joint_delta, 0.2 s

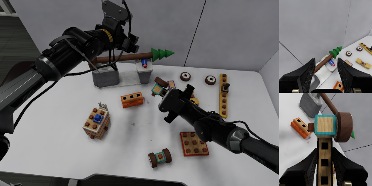R joints 33 96 -46 3 -14 -46, 383 -75 166, 75 45 -49, 66 -47 58, 31. L joints -27 99 -94 9 27 -1, 484 79 340, 81 -34 -47, -44 -89 -13, 51. Camera 13 -10 697, 57 6 -82, 11 -99 0

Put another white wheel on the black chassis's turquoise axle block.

R508472474513560596469 L511443576569402491499
